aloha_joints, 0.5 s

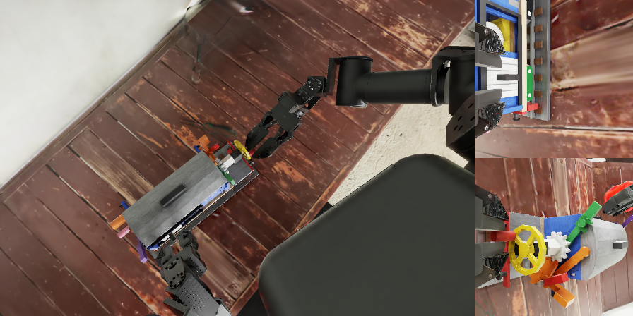R joints -6 -52 41 -77 -22 -22 49, 316 -179 97, 13 85 -51, 99 -16 -1, 14. L joints -44 62 -95 -131 -88 -6 -65, 297 152 145, 49 -8 -87, 16 99 0, 27. Camera 180 48 953, 18 -20 -96, -75 -66 0
[-0.768, 1.090, -1.664, -2.293, -1.532, -0.113, -1.140, 0.33, -0.099, -0.907, 0.721, -1.344, -0.377, -0.389, 0.846, 0.17]

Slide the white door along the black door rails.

[-0.768, 1.090, -1.663, -2.293, -1.533, -0.113, -1.140, 0.33, -0.091, -0.912, 0.719, -1.355, -0.379, -0.395, 0.846, 0.00]
